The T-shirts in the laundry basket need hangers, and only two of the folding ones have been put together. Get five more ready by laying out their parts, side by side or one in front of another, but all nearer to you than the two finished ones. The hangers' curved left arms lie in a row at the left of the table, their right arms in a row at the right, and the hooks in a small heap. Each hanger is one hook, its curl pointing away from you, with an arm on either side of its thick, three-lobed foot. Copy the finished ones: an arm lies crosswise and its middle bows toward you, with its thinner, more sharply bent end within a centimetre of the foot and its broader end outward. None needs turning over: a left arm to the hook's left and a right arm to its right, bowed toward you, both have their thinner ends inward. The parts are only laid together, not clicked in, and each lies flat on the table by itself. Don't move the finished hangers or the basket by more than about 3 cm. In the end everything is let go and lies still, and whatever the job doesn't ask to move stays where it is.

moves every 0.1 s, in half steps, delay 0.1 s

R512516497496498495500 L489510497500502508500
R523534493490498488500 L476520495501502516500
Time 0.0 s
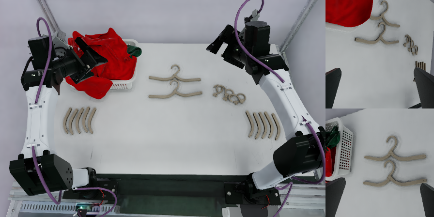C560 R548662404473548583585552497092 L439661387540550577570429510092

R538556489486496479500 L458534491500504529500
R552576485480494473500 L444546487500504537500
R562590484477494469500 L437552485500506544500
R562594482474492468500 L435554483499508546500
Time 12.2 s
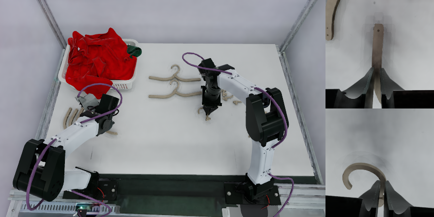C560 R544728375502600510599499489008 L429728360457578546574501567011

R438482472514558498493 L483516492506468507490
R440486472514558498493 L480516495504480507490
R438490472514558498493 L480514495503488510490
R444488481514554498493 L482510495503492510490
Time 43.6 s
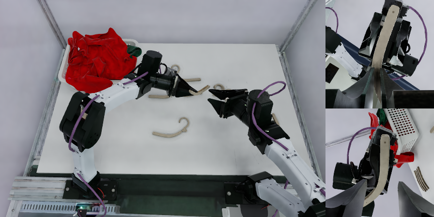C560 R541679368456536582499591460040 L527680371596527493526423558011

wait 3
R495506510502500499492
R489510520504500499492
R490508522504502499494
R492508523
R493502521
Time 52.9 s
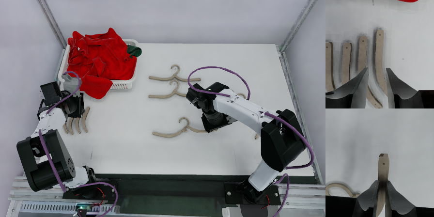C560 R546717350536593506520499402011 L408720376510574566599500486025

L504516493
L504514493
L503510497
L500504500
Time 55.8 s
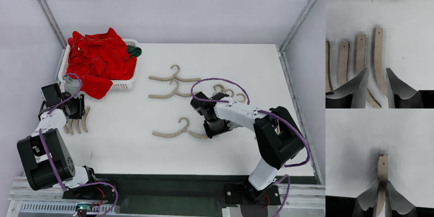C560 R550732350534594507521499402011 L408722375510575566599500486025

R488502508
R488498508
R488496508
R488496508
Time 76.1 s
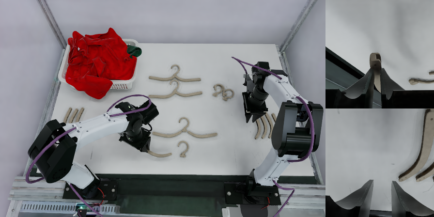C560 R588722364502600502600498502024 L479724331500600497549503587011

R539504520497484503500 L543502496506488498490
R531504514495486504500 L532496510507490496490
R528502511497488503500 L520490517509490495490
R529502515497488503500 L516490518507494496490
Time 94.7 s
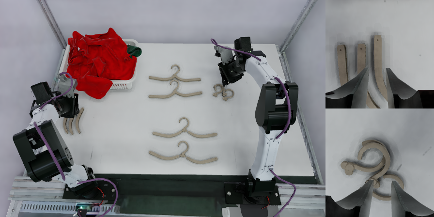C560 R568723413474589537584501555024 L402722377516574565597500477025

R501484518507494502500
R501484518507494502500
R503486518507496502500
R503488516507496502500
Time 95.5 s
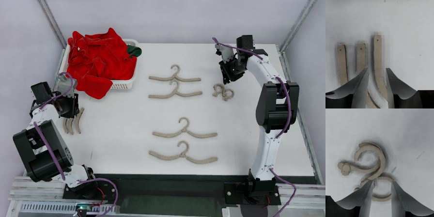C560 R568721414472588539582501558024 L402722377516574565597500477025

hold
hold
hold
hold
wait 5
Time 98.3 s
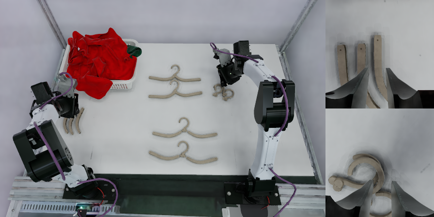C560 R567729416471587540582501557024 L402722377516574565597500477025

R502504499
R502510499
R502512499
R502516499
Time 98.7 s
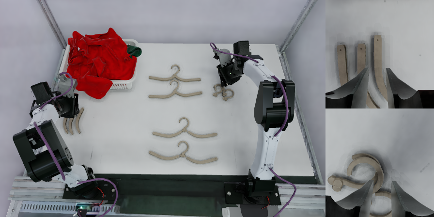C560 R567729416472587540582501557024 L402722377516574565597500477025

R501518502
R501516502
R501512502
R501508502
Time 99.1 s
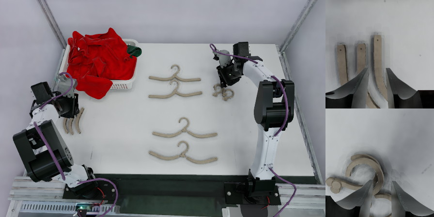C560 R567731416472587540582501557024 L402722377516574565597500477025

R501506502
R501506502
R501506502
R500506500
R500506500
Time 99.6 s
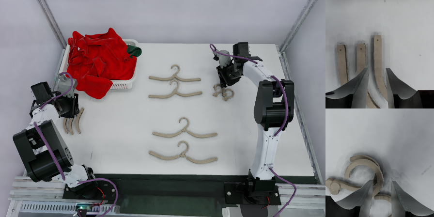C560 R567731416472587540582500557024 L402722377516574565597500477025

hold
hold
hold
R502500499500500500484 L500524500
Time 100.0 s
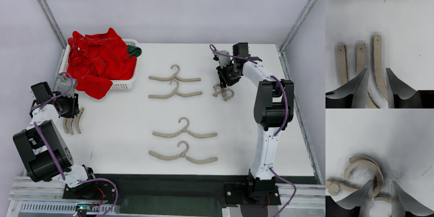C560 R567732416472587540582500557024 L402722377516574565597500477025

R502500499500500500484 L498546499
R502500499500500500481 L498552501
R504502499499500498492 L497546503
R503472497499500498493 L493522510
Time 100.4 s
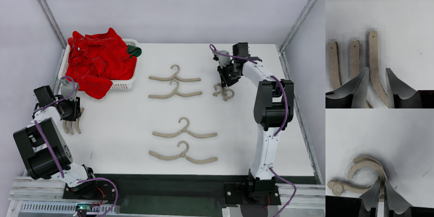C560 R567732416471587540582501557008 L402728375516576563597498477025

R503442497499500498493 L492506515505498503500
R503432495500500500493 L491502513
R492414494502502499493 L495504510
R481406491502504501493 L496504507
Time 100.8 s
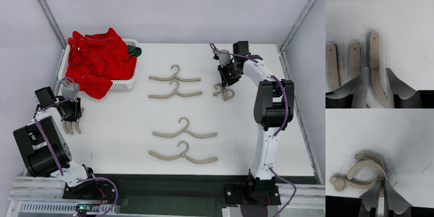C560 R567730416472588538582501557008 L402729376516575564597499477025

R455416480504508501493 L495512506
R430422474507512502493 L495518506
R414434469509514502493 L497520503
R410450463507518502493 L498522501
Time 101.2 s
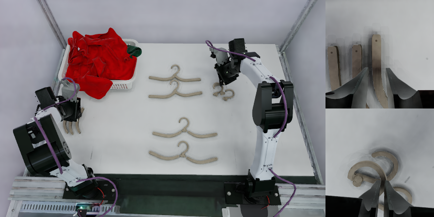C560 R561725412474589537584502555008 L402730376516575565597500477025

R416462470509520502493 L498514501
R422464475509524504493 L499508502
R424460480511524503493 L499504502
R422454483514524504493
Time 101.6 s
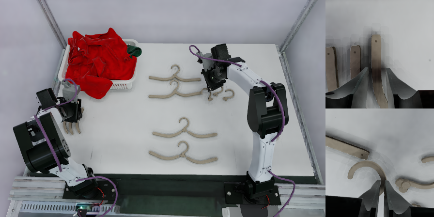C560 R547726405477590536586502550008 L402732376516575565597500477025

R420452483516524504493 L500504500
R419454480514526504493 L499504498
R419456480514526504493 L501504498
R420458481514526506493 L501504498
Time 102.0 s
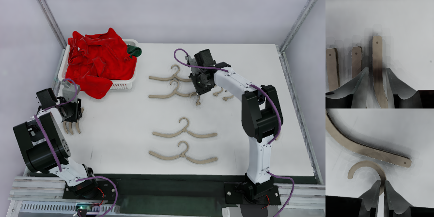C560 R534726400481590539590501544008 L401732377515574565597500477025

R422460481512526505493
R423462478512526505493
R421464479510526505493
R419466480510526505493
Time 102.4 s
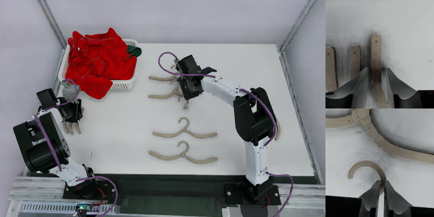C560 R521726394484590541593500537008 L402733376515575565597500477025

R418468482509526504493
R422478481507526502493
R424490476502526499493
R429496470502526499493
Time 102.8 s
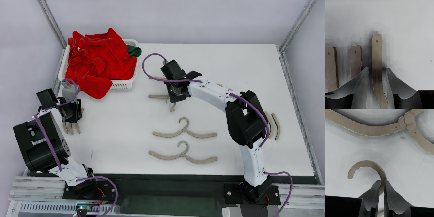C560 R507724390485588546596501529008 L401733376515575565597500478025

R429498470502526499493
R429498469502526499493
R430498472502526499493
R436498475504524499493
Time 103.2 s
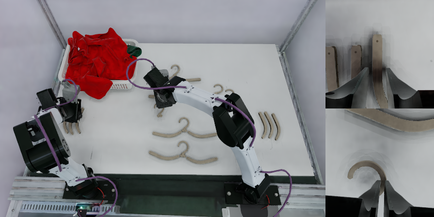C560 R494726384489588546598501521008 L401733376515575565597500478025

R459494481503522497493
R468492484503520497493
R474488491503518497493
R477488494503516497493
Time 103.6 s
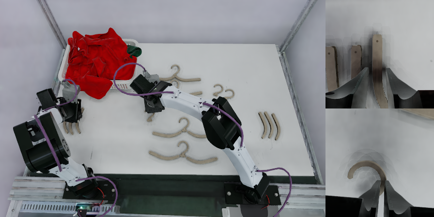C560 R485729380492588547599501514008 L401733376515575565597500478025

R486488494503512497493
R496494495503508495493
R506498498503506495493
R507500504503506497493
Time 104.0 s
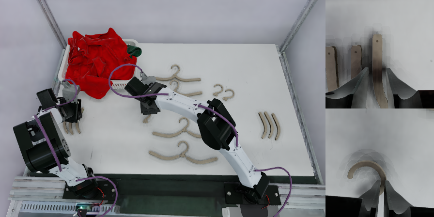C560 R482730379494588547599501511008 L401733376515575565597500478025

R506504507503506497493
R506506507503504497493
R506510505503504497493
R506512507505504496493
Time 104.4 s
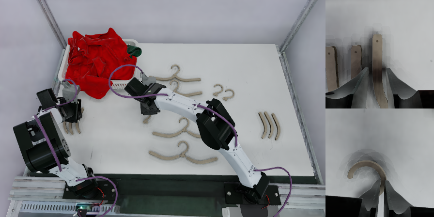C560 R482731378495588547599501510008 L401733376515575565597500478025

R506506507506504498493
R504502507506504498493
R504498507506504498493
R504496507
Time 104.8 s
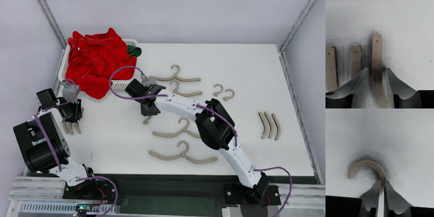C560 R482732378495588547600501510008 L401733376515575565597500478025

R506496505
R506496505
R506496505
R505498503
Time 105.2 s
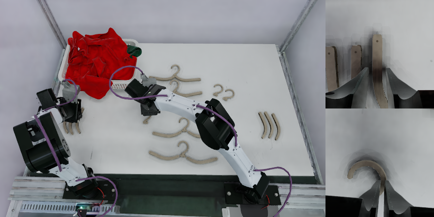C560 R482732379495588548600501509008 L401733376515575565597500478025

R505498503
R504498501
hold
hold
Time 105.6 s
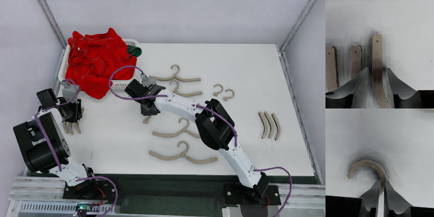C560 R482732379496587549600500508008 L401733376515575565597500478025

hold
R502500499498500499527 L500500500500500500476
R502498499498500499527 L498500501500500500476
R502498499498498501524 L500500500500500500485
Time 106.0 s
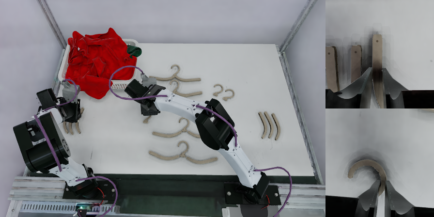C560 R482732379496587549600500508021 L401733376515575565598500478013

L500500500500500500490
L500500500500502500490
L500500500500500500491
R498498499
R498462499 L502464501
R497426497 L500430500
R507408496 L508408498500496500490
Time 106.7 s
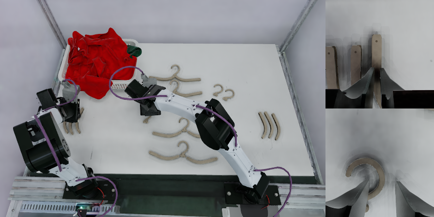C560 R483732379498587548600498508034 L402732376515575564598499478011

R515396500499498504500 L513392501502488501490
R548424494494498502490 L531416493502474501490
R574440495492496502490 L549448482496460499491
R592454501490496503493 L557472475493448496491
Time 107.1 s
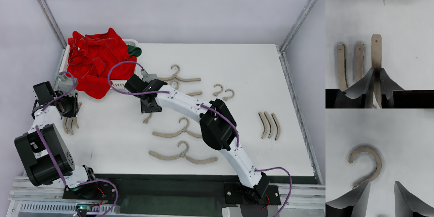C560 R484725378498588547600498509032 L403721377512574567598501480011

R597464503491496505500 L555488467490440495491
R583468507494496508500 L546492466490432495490
R576474503494494508500 L541490469491428496490
R571474502495492510500 L539488470493426498490
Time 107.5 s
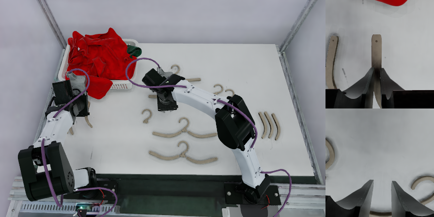C560 R503722377501592539600495508024 L416717375499575566600500501011

R570472505495492510500 L537486469493426498491
R575474508496492509500 L532482468496424499490
R575474508496492509500 L530476473498424499490
R576476505496490509500 L530464481502424501490
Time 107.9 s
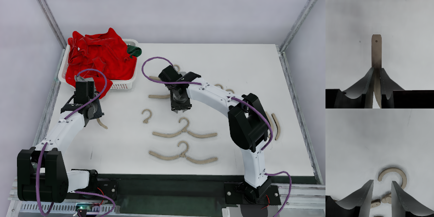C560 R516722376501594534600496509024 L427718370485580558596499526011

R576476505496490507500 L530464483502424501490
R576478505496490507500 L531472479499424502490
R576480503496490507500 L530478473497424503490
R577482501494490508500 L527476471497424505490
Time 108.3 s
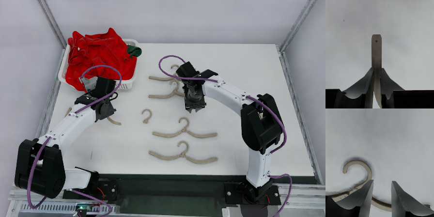C560 R530722376501596529599496510024 L437714369471581551586498552011

R579482500493490506500 L527474469499426504490
R580482502493490506500 L526476468500426506490
R582484497493490504500 L525480466500428506490
R585486490491488505500 L525484466498430509490
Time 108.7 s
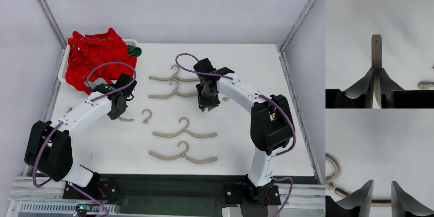C560 R544721377499597524599498511024 L446713367461584538567498574011

R584486488490488503500 L525486466498430509490
R584486488490488503500 L525484466498432509490
R584486488490488503500 L527484463498434509490
R585488486488488503500 L509482466498450509490
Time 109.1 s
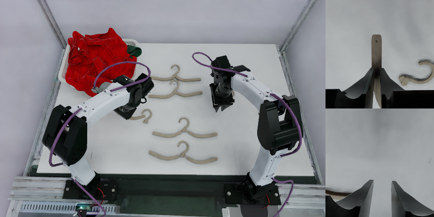C560 R558721377500598520599498512024 L455713365453585525543498590011

R585488484488488503500 L494482471498466509490
R585488484488488503500 L478482475497480511490
R583490484488488503500 L478482481496488509490
R583494486488488503500 L479482485496492509490
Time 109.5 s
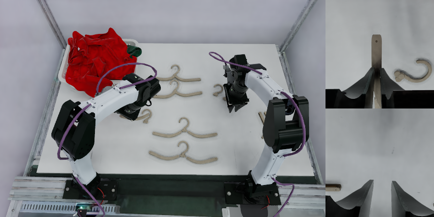C560 R573722376500599513599498514024 L458713362449584517528497596011

R583496491488488503500 L482482488496496509490
R584500495488488503500 L484484488496498509490
R583504499488488503500 L485490490496500507490
R576508497488490503500 L486494494496500507490
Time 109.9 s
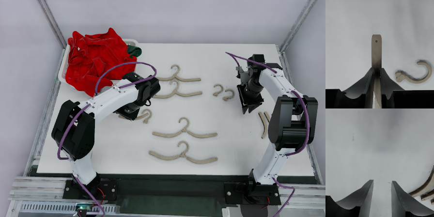C560 R587721375501600509599498515024 L457712361448584515525498597011

R565506496488490503500 L491496496
R553504497490490503500 L496498501
R533500499493490504500
R527500499495492504500 L497502505
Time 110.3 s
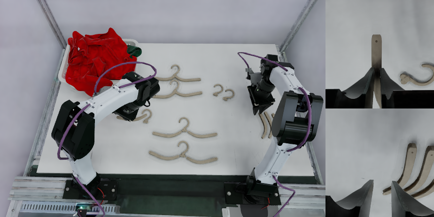C560 R598723374501600504598498517024 L456711360446583514525501597011

R524500497495494504500 L499502504
R525500499495496504500
R525500499495498504500
R521500500495498504500
